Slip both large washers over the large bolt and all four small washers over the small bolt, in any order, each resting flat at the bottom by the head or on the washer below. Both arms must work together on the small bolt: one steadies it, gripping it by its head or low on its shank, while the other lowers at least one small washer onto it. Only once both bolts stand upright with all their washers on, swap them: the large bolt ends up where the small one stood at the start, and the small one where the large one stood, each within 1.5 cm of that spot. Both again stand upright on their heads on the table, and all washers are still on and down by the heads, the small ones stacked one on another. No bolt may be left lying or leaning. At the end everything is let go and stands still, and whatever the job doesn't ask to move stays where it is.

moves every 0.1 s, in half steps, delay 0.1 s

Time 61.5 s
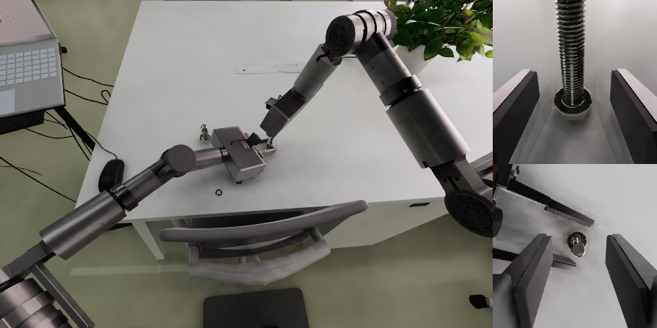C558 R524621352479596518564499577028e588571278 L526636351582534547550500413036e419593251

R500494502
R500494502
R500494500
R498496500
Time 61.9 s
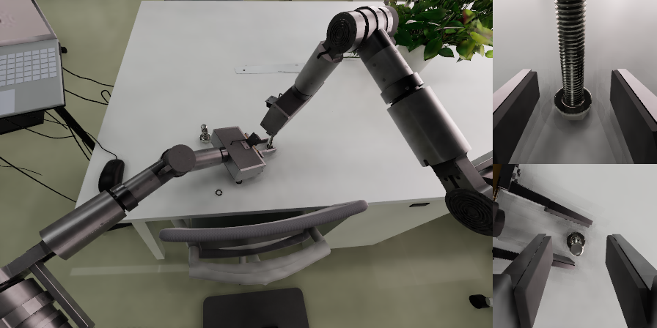C558 R524620352479596519564499577028e588570278 L526636351582534547550500413036e419593251

hold
hold
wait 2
L486498499e486502495
L446492493500498498500e453504484
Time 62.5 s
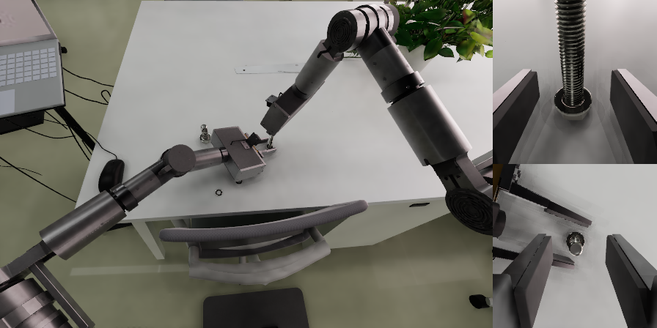C558 R524619352479596519564499577028e588570278 L526636351582534547550500413036e417593251

L399484485500496498500e413506467
L366478473e382500450
L353468455e367490441
L358460444e365478434
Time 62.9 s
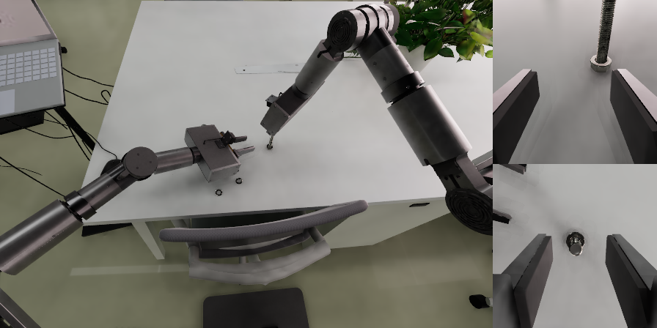C558 R524619352479596519564499577028e588570278 L505630347582532548551499414036e401592244

L379460438e379468438
L409466442500502504500e406468450
L445482461e444476469
L477494486e477490488
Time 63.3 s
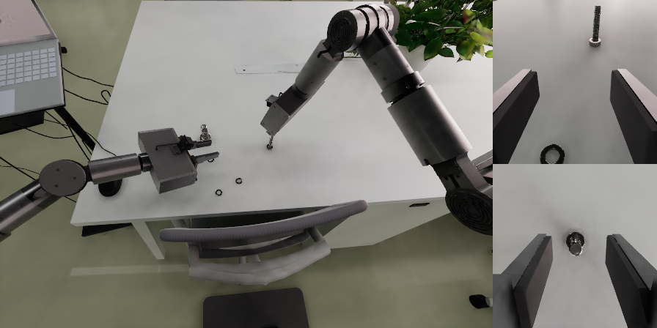C558 R524619352479596519564499577028e588570278 L483621336582533547550500414036e379587233

L494500496
hold
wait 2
R487508487498502500500e494502496
R454528454496504498500e481506486
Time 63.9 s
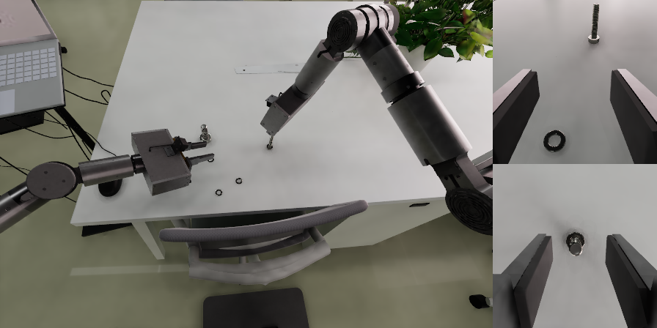C558 R524619352479596519565499576028e587570278 L482621335582533547550500414036e376586232

R421552417492508495500e464508475
R407566392491508491500e455508468
R411568386493508491500e453508466
R430556402497508492500e461508469
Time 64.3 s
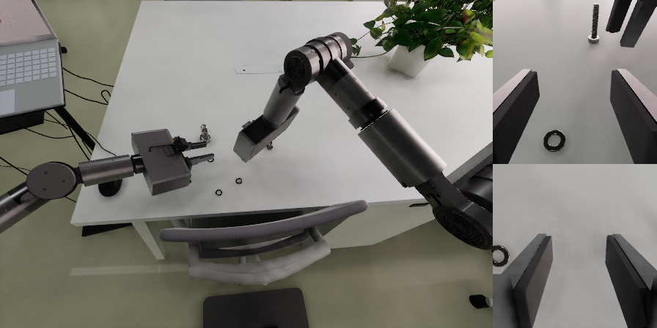C558 R509630334484598514571501571028e581572274 L482621335582533547550500414036e376586232

R459536434499504494500e474504478
R484514475e489500491
R497504494
hold
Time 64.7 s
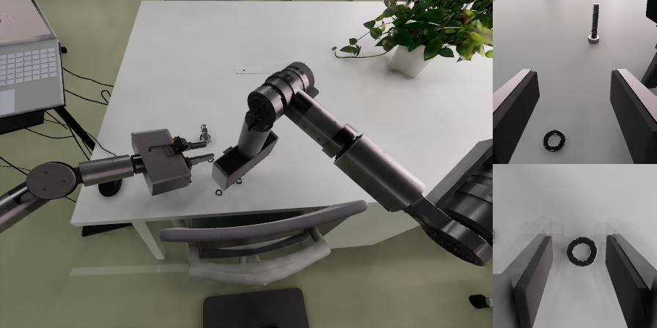C558 R500636323487598513573500569028e576573269 L482621335582533547550500414036e376586232

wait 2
R500504502
R502508504
R502506502
R502504502
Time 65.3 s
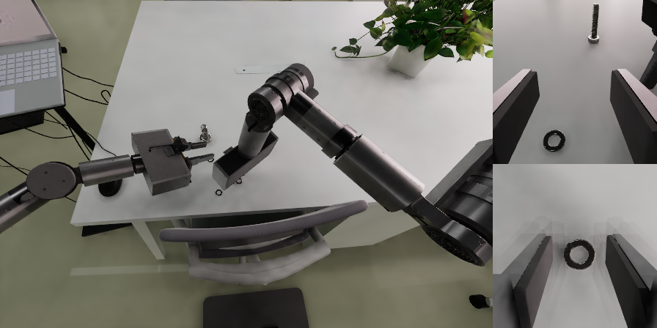C558 R500637323487598514573500569028e576573269 L482621335582533547550500414036e376586232

R502504502500496502500
R500504500502492502500
R502504500502494502500
R502506500
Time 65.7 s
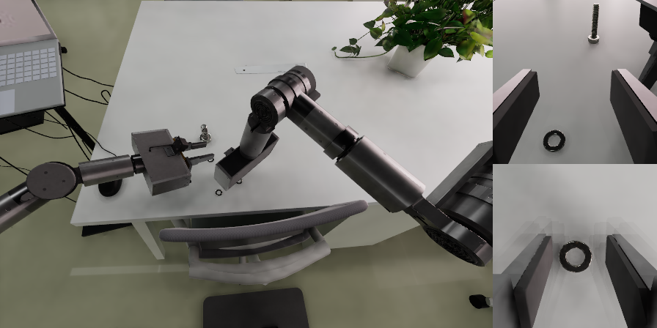C558 R501638323486598514570500571028e577574269 L482621335582533547550500414036e376586232

R502506500
R500506498502498500500
R500506500
R500506500
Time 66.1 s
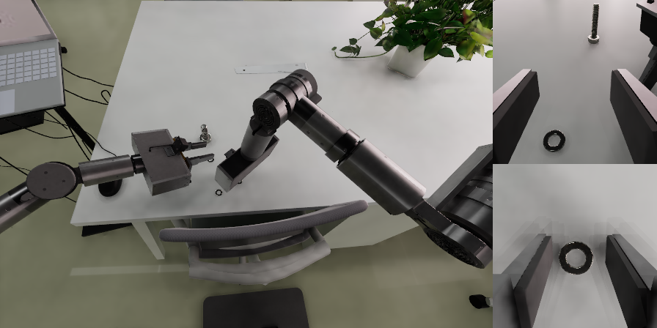C558 R501639323485598514569500572028e578575269 L482621335582533547550500414036e376586232

R500504498500498502500
hold
R500502500502498500500
R500504500
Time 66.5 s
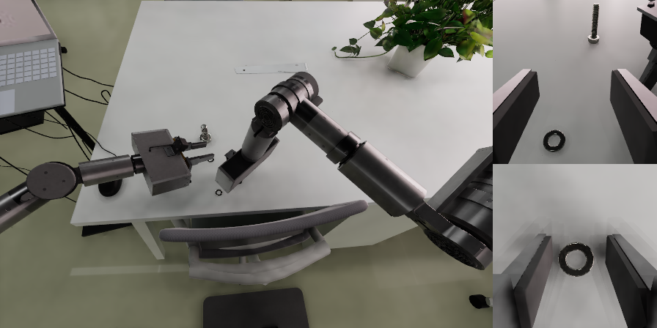C558 R501639323484598515568500573028e579576269 L482621335582533547550500414036e376586232

R500502500500498500486
R500500500500498502486
R502502500500500500495
hold
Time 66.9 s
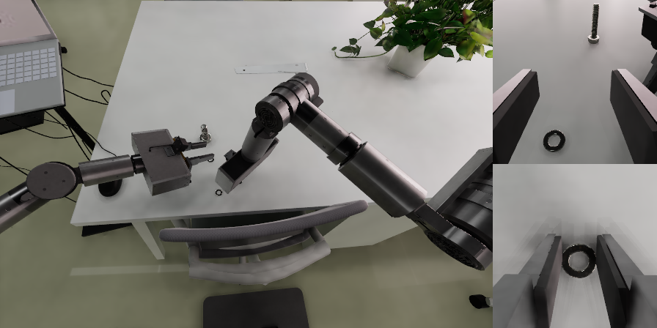C558 R500639323483597515568501574018e579576269 L482621335582533547550500414036e376586232

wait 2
R500500500500498500507
R500498500
R500486500
R500476500
R498472502
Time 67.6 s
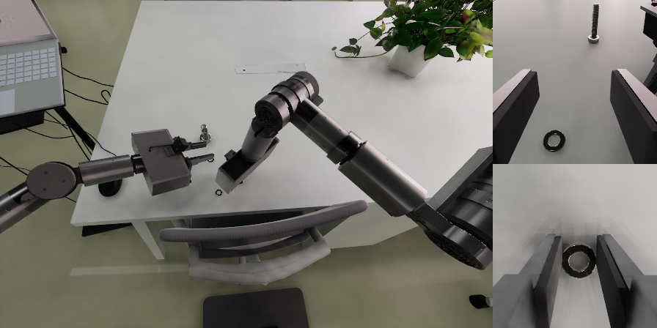C558 R501639323484598514568500574018e579576269 L482621335582533547550500414036e376586232

R498472502
R500472502
R500470502
R498470502
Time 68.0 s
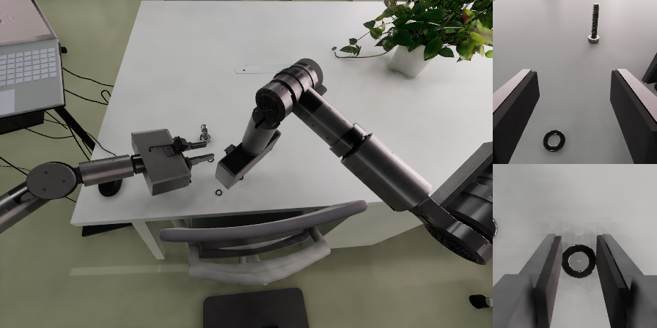C558 R501633323484598515567500574018e579574270 L482621335582533547550500414036e376586232

R498470502
R498482500
R498494500
hold
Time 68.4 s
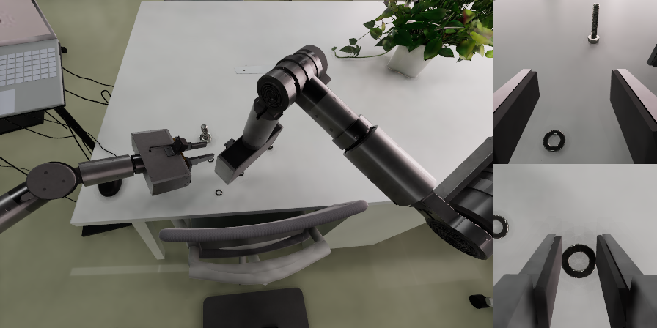C558 R501629324484598515568500574018e579573272 L482621335582533547550500414036e376586232

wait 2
R509494517500502502500e504498504
R533484559502506500500e507486515
R564476602500510500500e510472527
R582470617498512500500e511462533
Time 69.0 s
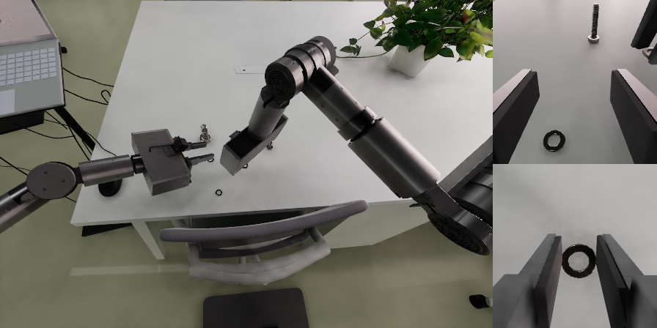C558 R506626332484598516569500572018e579571273 L482621335582533547550500414036e376586232

R587472608496512500500e513458535
R571478580496508502500e513464531
R546486546e510476519
R519494518e503490508
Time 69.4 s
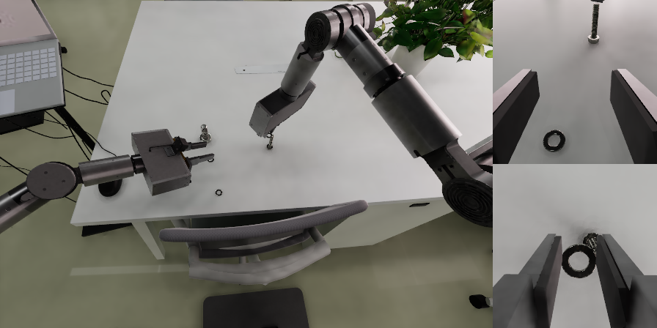C558 R522622351486598515574501568018e582564279 L482621335582533547550500414036e376586232

R504498504
R500500500
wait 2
R500502500
R500504502
R500504500
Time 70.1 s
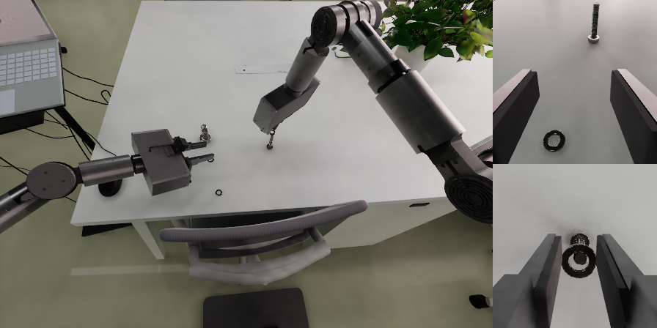C558 R523621353485598515574501567018e582563280 L482621334582533547550500414036e376586232

R500506498
R502504500500498500500
R502504498
R500504498500498500500
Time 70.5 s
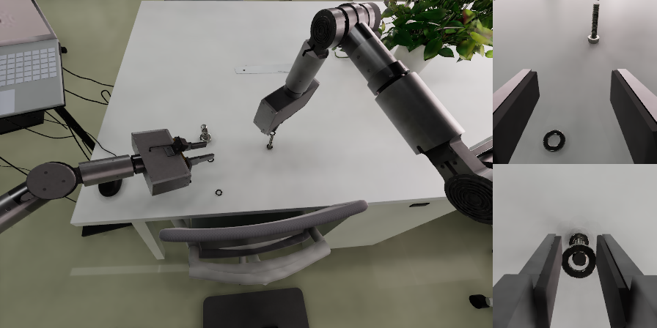C558 R523622353485598514573501568018e582563280 L482621334582533547550500414036e376586232

R500504500502498500500
R502504500
R502504498500498502500
hold
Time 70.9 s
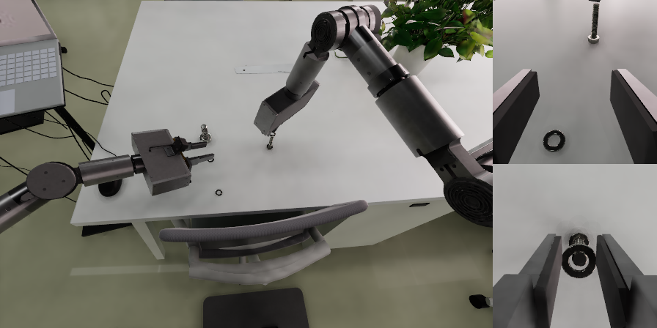C558 R523623353485598515572501569018e583565279 L482621334582533547550500414036e376586232

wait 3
R500502500
R500504500502498500500
R500504500
R500504498
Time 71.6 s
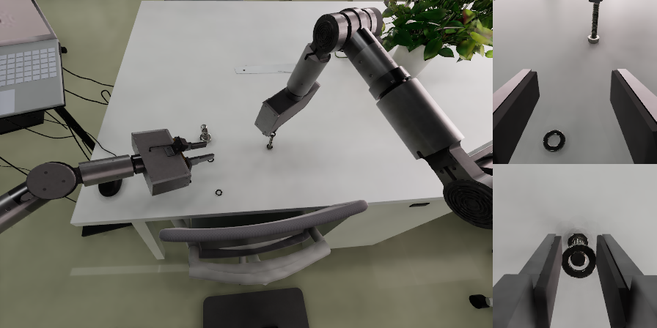C558 R524623353484598515572501570018e583566279 L482621334582533547550500414036e376586232

R500504498500498500500
R500504498502496502500
R500504500
R502506500
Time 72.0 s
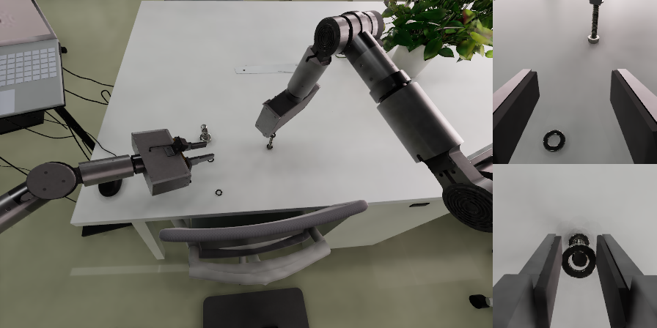C558 R523624352483597516570501571018e584567279 L482621334582533547550500414036e376586232

R502504498
R500504498500498500500
R500504500
R500504500502498500500
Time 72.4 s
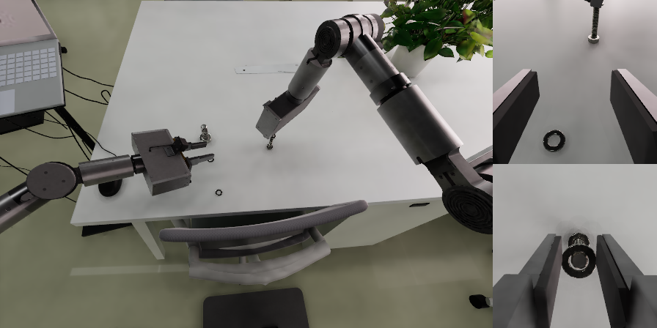C558 R524625352483597516570501572018e584568278 L482621334582533547550500414036e376586232

hold
R500504498500498502500
R500504500500496502500
R502504500
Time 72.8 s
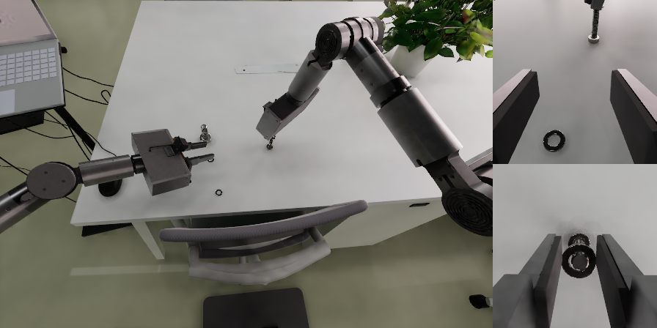C558 R524625352482597516568500573018e585569278 L482621334582533547550500414036e376586232

hold
hold
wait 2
R498512500502498500500
R498522500
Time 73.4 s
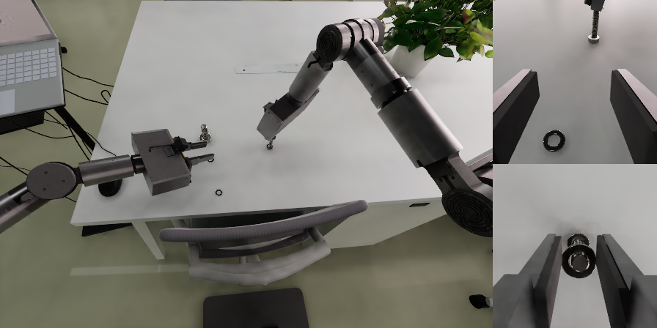C558 R524626352482597517568500573018e585569278 L482621334582533547550500414036e376586232

R500528500
R502528500500498500500
R500524498
R500522498502498502500
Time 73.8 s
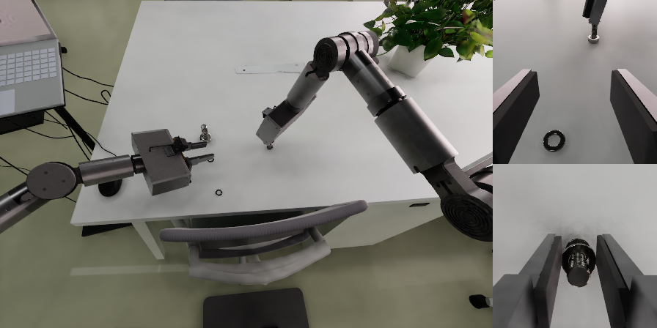C558 R523631352481597517567500574018e586571276 L482621334582533547550500414036e376586232

R500520498
R502514498500500500514
R500504500500500500510
hold
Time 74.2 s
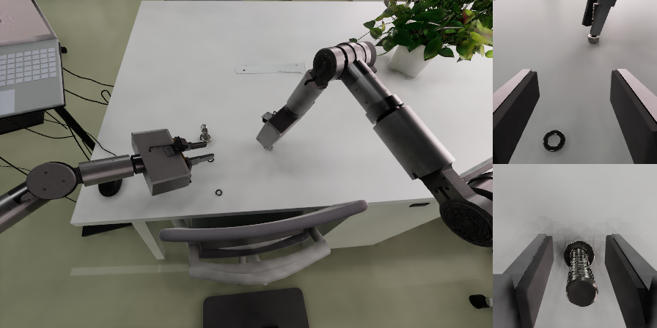C558 R523634352480596518566500575028e586573275 L482621334582533547550500414036e376586232

hold
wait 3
R500488500
R500476500
R500472500
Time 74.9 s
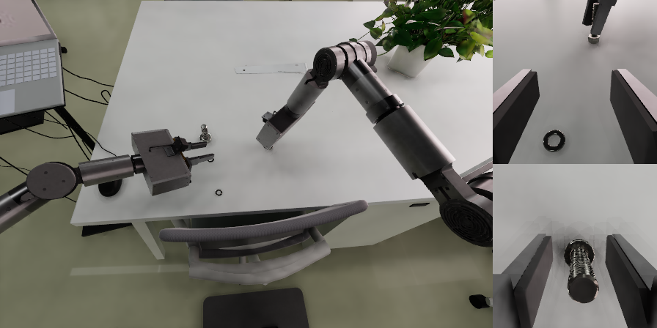C558 R524633352480596518566500575028e586573275 L482621334582533547550500414036e376586232

R500472500
R500480502
R500478502
R500472500
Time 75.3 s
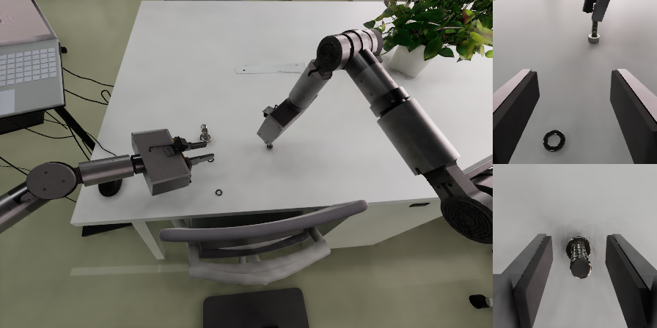C558 R524628352480596518566500575028e586572276 L482621334582533547550500414036e376586232

R500470502
R500472502
R500480502
R498490502
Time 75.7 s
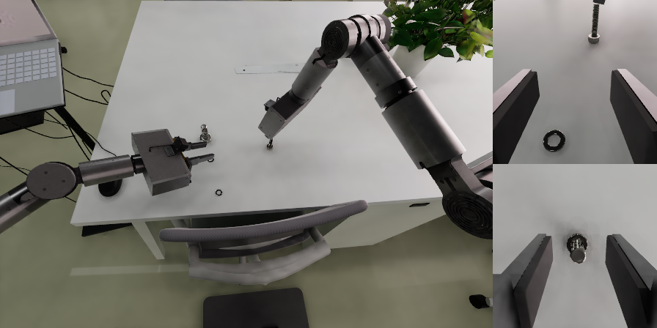C558 R524623352480596518566500575028e586570277 L482621334582533547550500414036e376586232

hold
hold
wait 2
R516494503e506502502
R555478509e526512504
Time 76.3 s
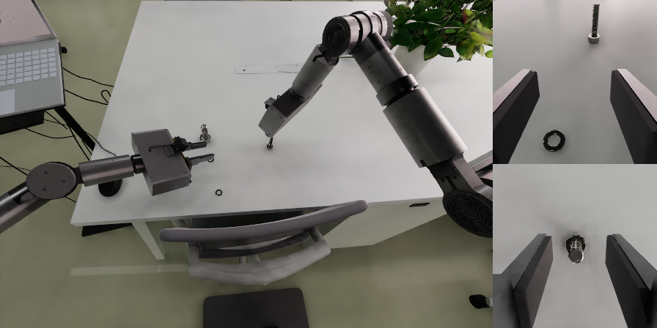C558 R524621352480596518566500575028e587570278 L482621334582533547550500414036e376586232

R601462515e548524506
R631458517e560528505
R629464513e556528503
R590480506e540520499
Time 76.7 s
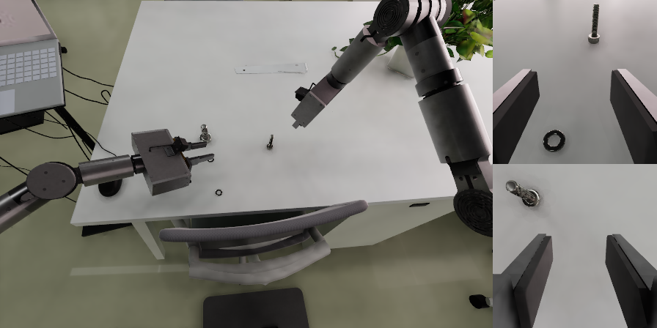C558 R545613354480596518565500576028e595574278 L482621334582533547550500414036e376586232

R538494503e518508500
R510500501
hold
hold
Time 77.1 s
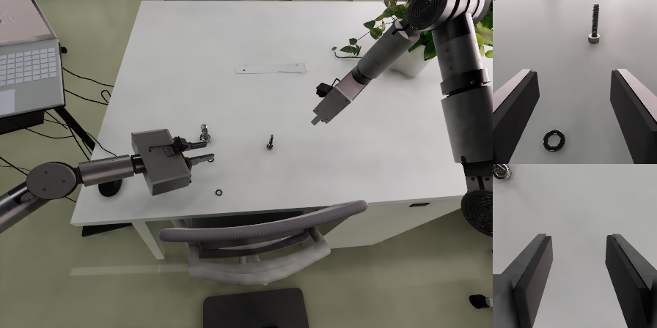C558 R554612355480596518566500575028e600576278 L482621334582533547550500414036e376586232

hold
L504502500498502502500e503500506
L514506499494506503500e511500515
L526512500488508505500e522502526
L534516503481508508500e535502539
L542518504477510512500e546500550
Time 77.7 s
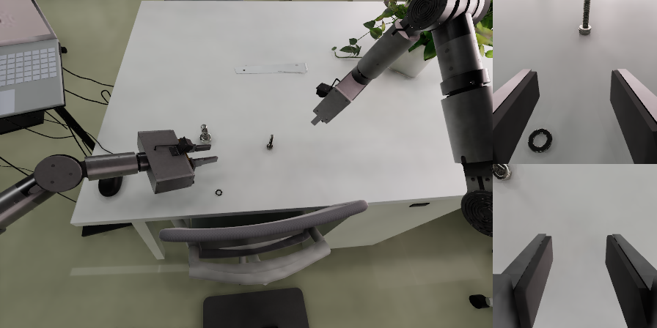C558 R554612355480596518566500575028e600577278 L485624334582540541547494412036e380586236

L544518504473510516500e555496559
L540518507468506521500e563490568
L533516511467502529500e570482572
L525510514467498533500e578474575
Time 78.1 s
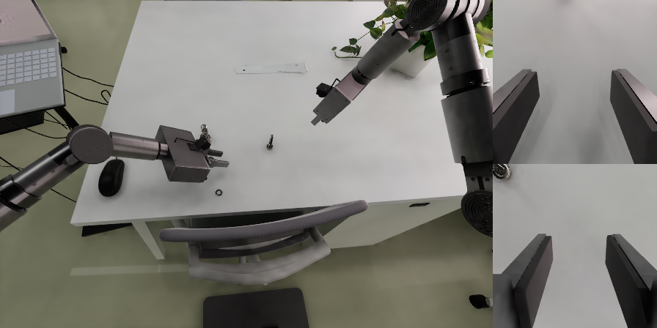C558 R554612355480596518566500575028e600577278 L492630334576561524544479413036e391585248

L513498517469492538500e580466575
L500488522470486542500e582460573
L492476523474482542500e584454569
L484462523480478542500e581450561
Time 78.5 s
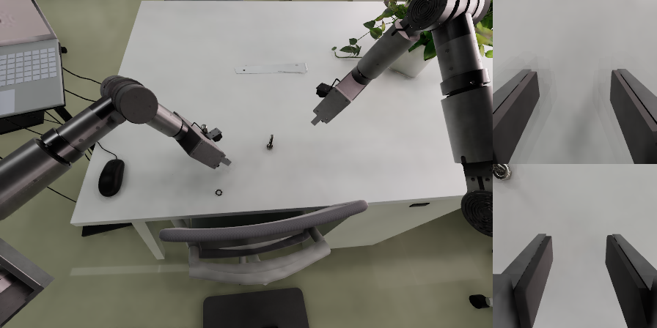C558 R554612355480596518566500575028e600577278 L491632336551585510559473424036e408578263

L478452522486474543500e576448553
L476446520491474539500e570448546
L479442516493476534500e561452537
L481446512496478528500e552458528
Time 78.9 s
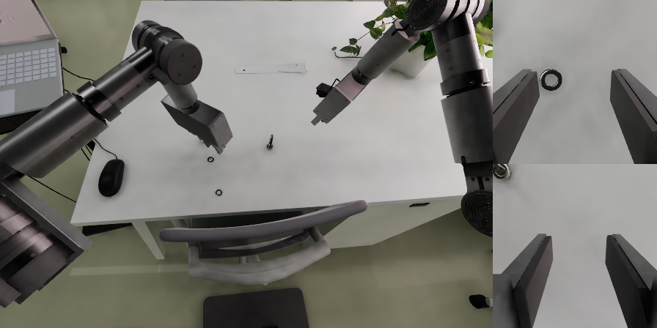C558 R554612355480596518566500575028e600577278 L484624340520598506579488441036e422568273

L487456509500484522500e537468519
L496472506501490512500e521480512
L502490502e508492505
hold
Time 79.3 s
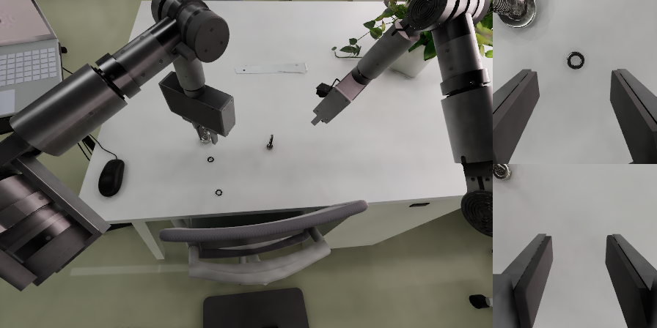C558 R554612355480596518566500575028e600577278 L481617341506600506586498450036e429563277

hold
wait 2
L500512500500500500492
L498524500500500500492
L498526500
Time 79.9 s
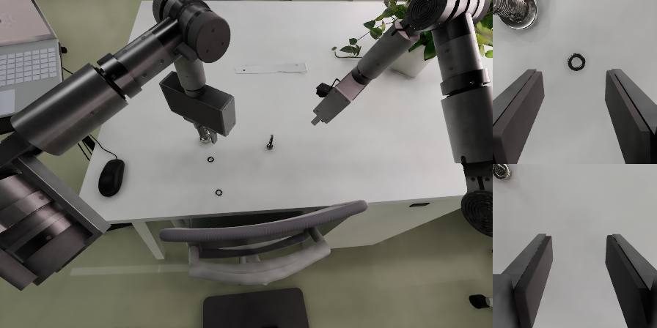C558 R554612355480596518566500575028e600577278 L481618342506600507587499450030e429563277

L500528498
L500526498
L498526498
L498526498
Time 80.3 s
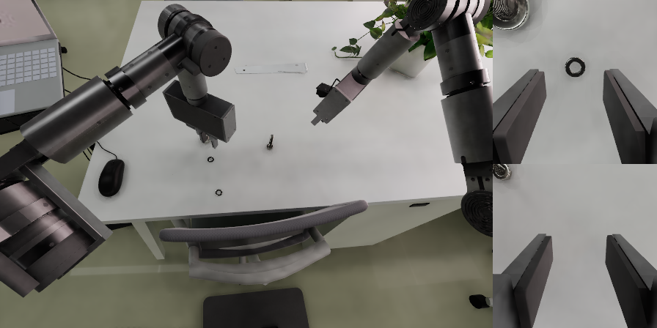C558 R554612355480596518566500575028e600577278 L482623341506600507587498450029e429565276

L500526498
L500524498
L500520498
L500518498
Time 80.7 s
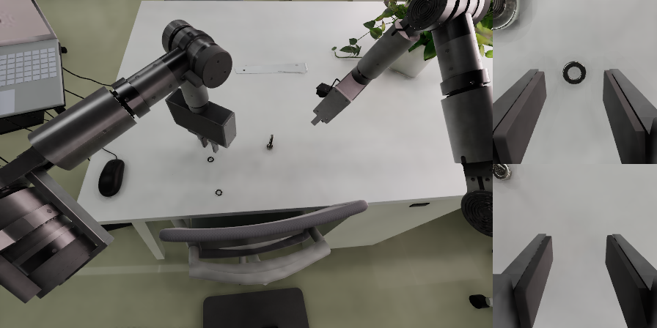C558 R554612355480596518566500575028e600577278 L482628341506600507587498450029e430567275

L498514500
L500512500
L500512498
L500512498
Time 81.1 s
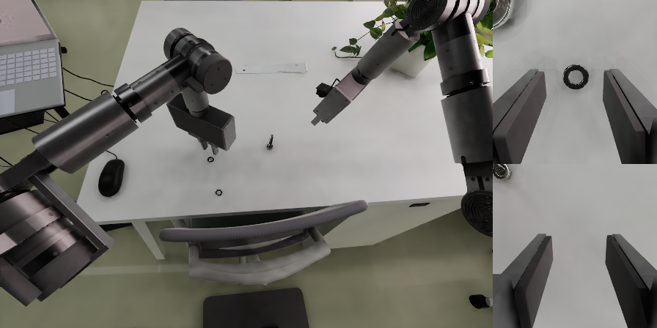C558 R554612355480596518566500575028e600577278 L482631341506600507587498450029e430568274

L500512500
L500512500
L500510498
L498508498
